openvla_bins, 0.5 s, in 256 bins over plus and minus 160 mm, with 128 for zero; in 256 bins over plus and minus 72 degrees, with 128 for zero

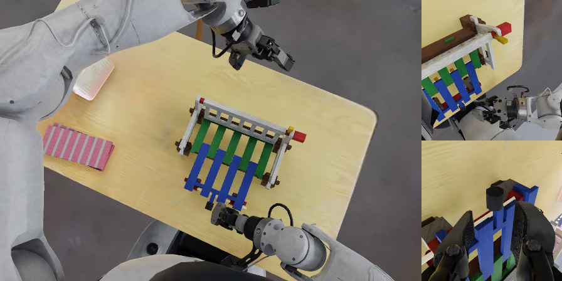R 24 199 794, -66 -8 75, -66 -41 -63, 35. L 124 -167 657, 59 40 70, 66 26 -70, 116. Camera 920, 0 -24 -97

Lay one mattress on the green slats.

128 128 128 128 128 128 76 38 159 165 125 103 93 245
